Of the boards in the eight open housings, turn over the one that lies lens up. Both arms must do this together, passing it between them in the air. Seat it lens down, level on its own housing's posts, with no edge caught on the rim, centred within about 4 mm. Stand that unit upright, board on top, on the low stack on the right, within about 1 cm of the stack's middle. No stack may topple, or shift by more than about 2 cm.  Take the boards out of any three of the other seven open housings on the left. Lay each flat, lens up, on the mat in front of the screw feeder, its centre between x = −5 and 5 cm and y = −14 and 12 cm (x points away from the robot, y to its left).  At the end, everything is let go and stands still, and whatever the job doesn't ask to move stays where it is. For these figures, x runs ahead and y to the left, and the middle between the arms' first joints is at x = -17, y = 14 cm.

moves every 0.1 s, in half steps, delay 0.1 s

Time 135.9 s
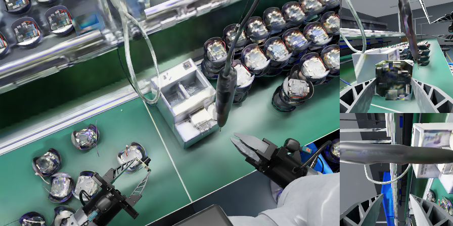C569 R533650292417501556499600497034e600600198 L485668280565500576575508435045e395605219

R371548481501452510500e500628560
R369546479505450507500e495622572
R378542474508450503500e488610579
R394538475508452497500e486594581
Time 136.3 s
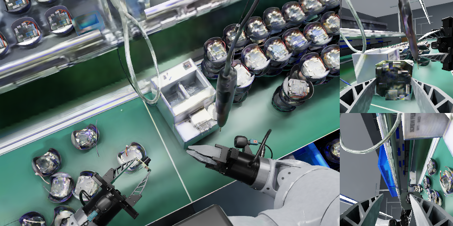C569 R508660286403497526495600495034e599622209 L485668280565500576575508435045e395605219

R416534479511458495500e486574575
R439526484511468495500e488552561
R465518492507482495500e492530537
R486508499502492498500e496512516
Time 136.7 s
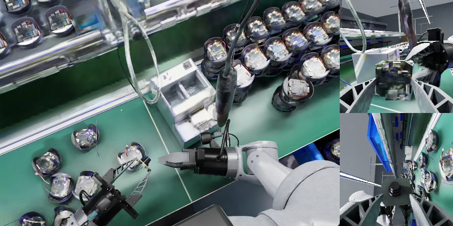C569 R493667281400499500499600499034e597636221 L485668280565500576575508435045e395605219

R498504500
hold
hold
hold
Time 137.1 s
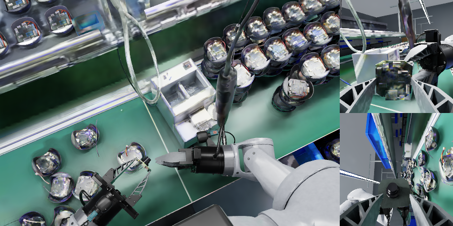C569 R492667281400500498500600500034e596638223 L485668280565500576575508435045e395605219

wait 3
R486496499e494504497
R460488496e482514496
R452480495e478516496
R472482499e486510497
R492492503
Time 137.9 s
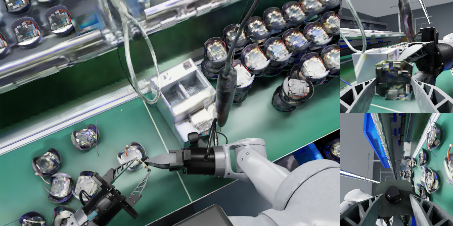C569 R486666280400500497500600500034e594639223 L485668280565500576575508435045e395605219

hold
hold
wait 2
R500498500500502500476
R500500500500502500476
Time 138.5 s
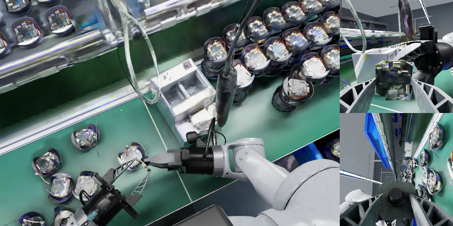C569 R485666281400500497500600500029e593640223 L485668280565500576575508435045e395605219

R500500500500500500487
R500500500500500500489
R502500500500500500489
R502500500500500500489
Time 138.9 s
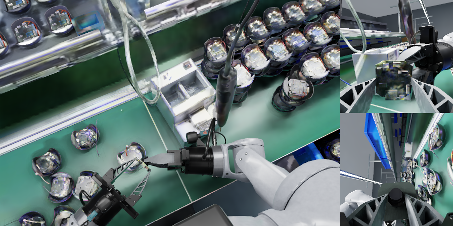C569 R485666281400500498500600500021e593640223 L485668280565500576575508435045e395605219

hold
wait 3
L500500500500500500517
L500500500500500500517
L500500500500500500513
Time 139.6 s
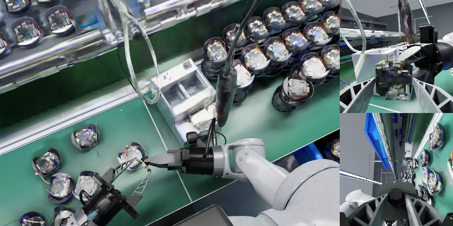C569 R485666281400500498500600500021e593640223 L485668280565500576575508435054e395605219

hold
hold
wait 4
L495500493
L489500487
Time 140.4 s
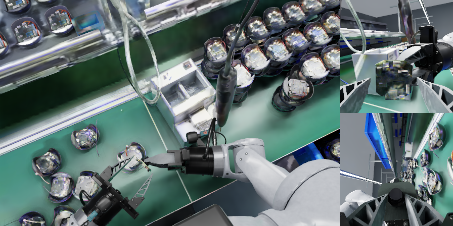C569 R485666281400500498500600500021e594640223 L485667280565500576575508435061e395605219

R502504498508498497490e533488533 L487502489507510509500
R505508494517494494490e546482547 L487504491513522515500
R505510486519488492490 L484504498518526520500
R505510490519490492490 L486504501518526522500
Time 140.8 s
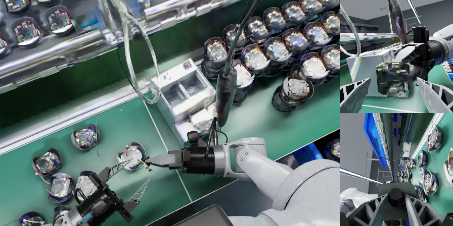C569 R486667280400504495503600508021e599637229 L483668278575500566565520427061e394602219

R503508492521492492490e527486533 L490506503518526524500e496480500
R503508492521492492490e527484533 L492504501518526522500e498482502
R505510488519490492490 L489502505520524522500
R505510490519492494490 L491504505520526522500
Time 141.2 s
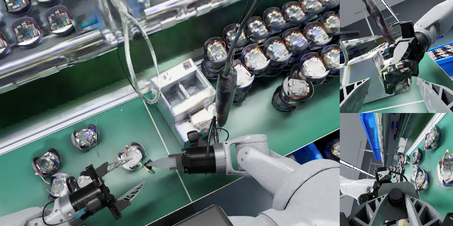C569 R487669279401511491508597522021e603635234 L482669277586506551546538420061e394597220

R505508492519492494490 L493504507520528522500
R505510492519492494490 L493504507518528522500
R505510492521492494490 L493504507518528522500
R505510492519492494490 L495504506520528520500
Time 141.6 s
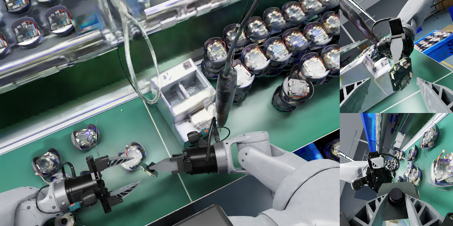C569 R489671278402516488511593534021e605633236 L481670278592513536525552419061e394594223

R505508492519492494490 L495506508520528520500
R505510492519492492490 L495506508518528522500
R503510490519492492490 L495506508518528522500
R505512490519494494490 L495506508518528522500
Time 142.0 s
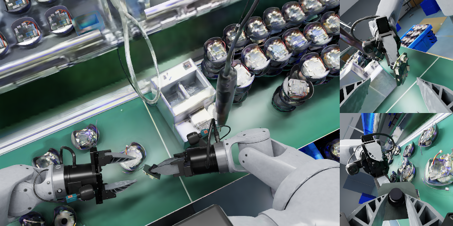C569 R490674277404523486514587547021e607632239 L480672278595524520500565424061e395591228

R505512490519492494490 L495506508518528522500
R505514490519492492490 L495506510520528520500
R505512492519492494490 L495506510520528520500
R505512490519492494490 L495508510518528520500
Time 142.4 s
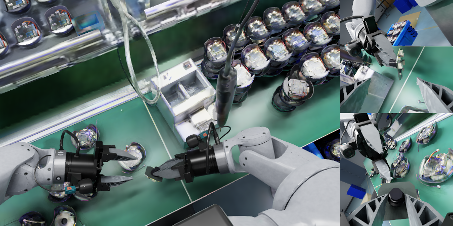C569 R491677276406530485515578561021e609630241 L479674279592538503472573437061e397587234

R505512490519492494490 L497506510518528522500
R505512490519492494490 L497508510518528522500
R505514490519492492490 L497506510520528520500
R505514490519492492490 L495508510520528520500e522466538
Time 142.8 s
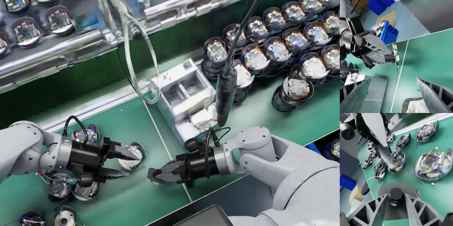C569 R492679274408536484516569570021e611628242 L478675280586550492452574453061e400583239

R505512492519492494490 L495508512518526522500e528462541
R505512492519492494490 L493512507518528524500
R505514490519494494490 L495510508518528522500
R505514490519494494490 L497508508518528520500
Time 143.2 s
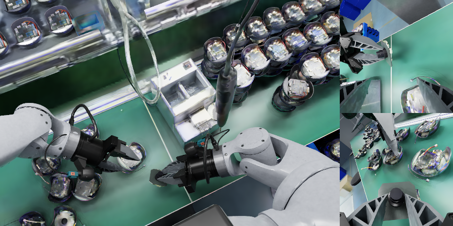C569 R493682274411543486515558580021e612626244 L477678282574565484434570473061e404577245

R505514490517492492490 L497508510518528520500e533464535
R503512492519492492490 L497508510518528522500e538460538
R503512492519492494490 L493510505518530524500
R503512490519492494490 L495510506518530522500
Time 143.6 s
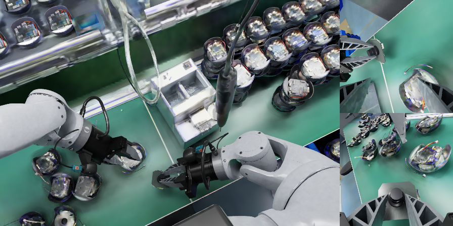C569 R494686272415551488514544589021e613624245 L475680285558579479419559500061e411571252

R505514490519492494490 L497508508516528520500
R505512490519492494490 L497506508518528520500e541464528
R505514492517492492490 L497508508518528522500e546460527
R503512492517492494490 L492510503516530524500
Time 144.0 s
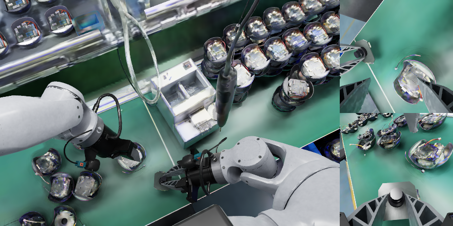C569 R496688271418556491511533594021e614623247 L475681287544588480414547521061e416566256

R500506496510496497490 L496506504511518513500
R500506496510496497490 L500504504511516511500
R503510494515494495490 L495506506513520515500
R501506494512494497490 L500502502509518513500e531480513
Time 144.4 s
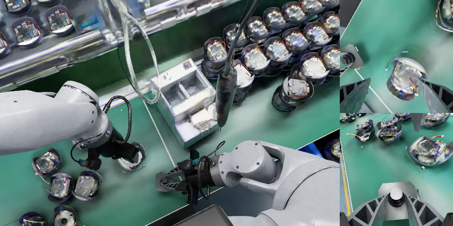C569 R496691271420560493509523597021e614622247 L474683287530594483414534537061e421562259

R501506494510496497490 L500502504509516511500e529480513
R501506494511496495490 L494506503511516513500
R501506494511494495490 L494508501511518515500
R500504496508496499490 L496504500507512509500
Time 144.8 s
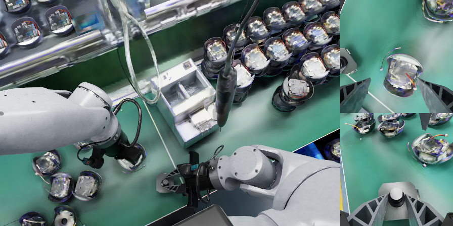C569 R497692270422563496507515599021e615622248 L473684289520597487416523549061e426559261

R500504498508498499490 L498502502507512509500
R500508496508496497490 L496504504509514511500
R501508494511494495490 L500504504511516513500
R500506498508496497490 L500502502507512509500
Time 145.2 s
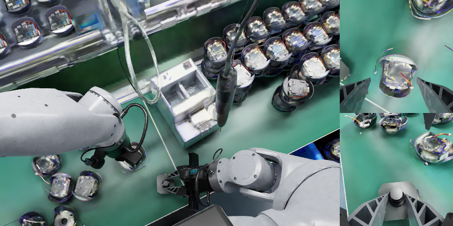C569 R497694270424565498504509600021e615622248 L472685289511599492420514558061e430558262

R500504496506498499490 L500502500505512507500
R500506498506498499490 L498502502507512509500
R501506494506498499490 L498502502507512509500
R500508496508498499490 L500502502507512509500
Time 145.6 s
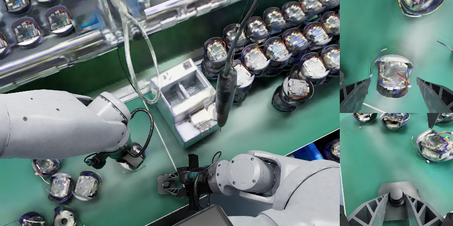C569 R498695270425566500503503600021e615622249 L472685290504600497425505566061e433557264

R502508496506496497490 L498504502507512509500
R500506496 L500502500504508504500
hold
hold
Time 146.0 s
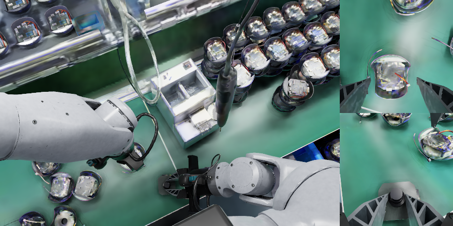C569 R498696269426567501501500600021e615622249 L472686290500600500428500570061e435557265

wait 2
L508510503
L514520503500498500500
L520524504500496500500
L518522504
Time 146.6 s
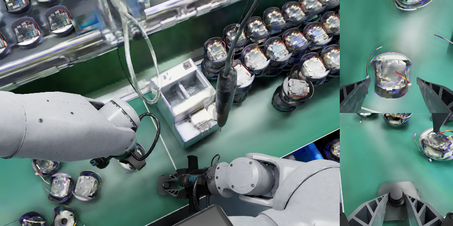C569 R498696269426567501501500600021e614622249 L473688291500600500428500569061e436558266

L510524503
L502528500
L498532498
L498524498
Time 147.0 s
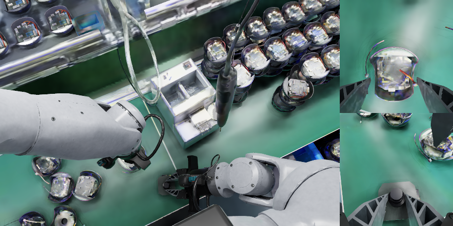C569 R498696269426567501501500600021e614622249 L475692292500600500427500569061e438562268

R500500500502500500514 L498512498500498500475
R500500500502500500513 L498504500500498500475
R500500500500500502510 L496502498500500502485
L496502498500500502492
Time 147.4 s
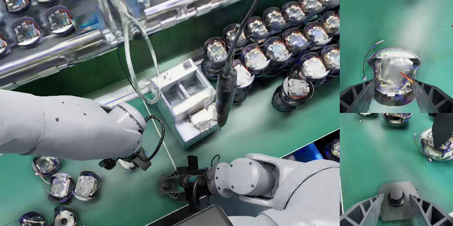C569 R498696269426567501501499600033e614622249 L475694292500600501427500568045e438564269

L498502498500500500492
L498502498500500500492
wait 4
R500486500 L498474498
R500470500 L498448498
R496468500485506505500 L502452500511500489490
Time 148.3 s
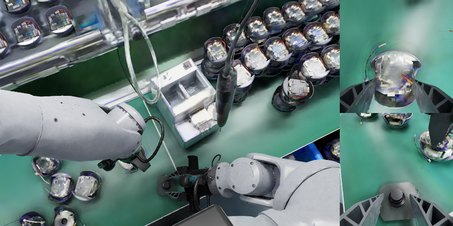C569 R498694269425567501501500600033e615621249 L475690291500600499427500568045e436561267

R492476501471510509500 L505472494524500480490
R489482507469512513500 L498482482526498477490e449480463
R487482511469514513500 L498482480525498476490e451484463
R489480509469514513500 L496484481524498478490
